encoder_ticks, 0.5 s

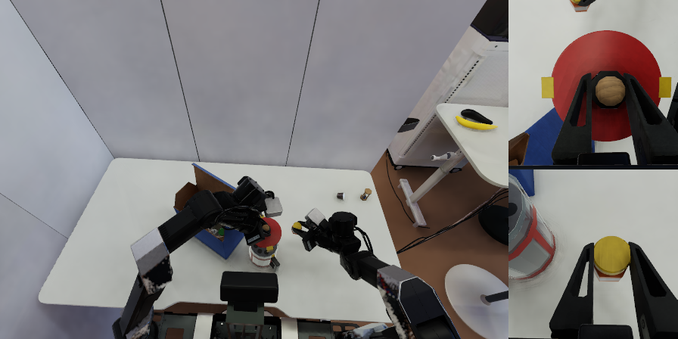R joints 18 88 -36 -19 27 -17, 309 -156 106, 56 64 -52, 75 -66 -1, 28. L joints -53 121 -137 69 -11 18, 248 -41 206, 16 -58 -80, -96 -27 0, 28. Camera -45 -3 853, 62 1 -78, 5 -100 3
2250,3048,1643,1836,2355,1857,28,1443,3421,495,2836,1921,2249,28

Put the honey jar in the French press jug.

2449,2880,1681,1911,2193,1954,17,1443,3421,495,2836,1921,2249,0
